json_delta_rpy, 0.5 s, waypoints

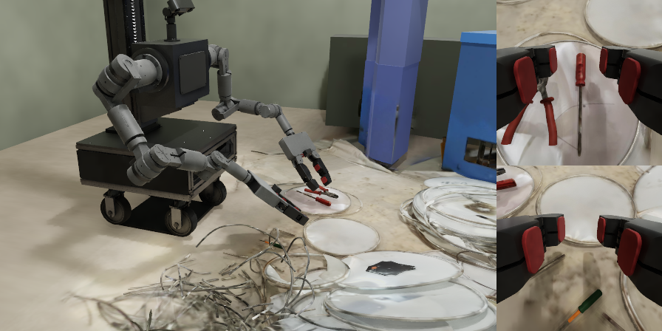R 571 -26 116, 61 46 -65, 59 -81 -1, 64. L 583 360 109, 63 -33 -71, -49 -87 -3, 79. Camera 941 -1677 952, -32 88 -34, 94 34 0

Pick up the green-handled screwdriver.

{"right": {"position": {"x": 0.1, "y": -0.3, "z": -0.1}, "grip": 0.59}, "left": {"position": {"x": -12.4, "y": 6.3, "z": 21.0}, "rotation": {"roll": 0.5, "pitch": 0.5, "yaw": 0.0}, "grip": 1.00}}
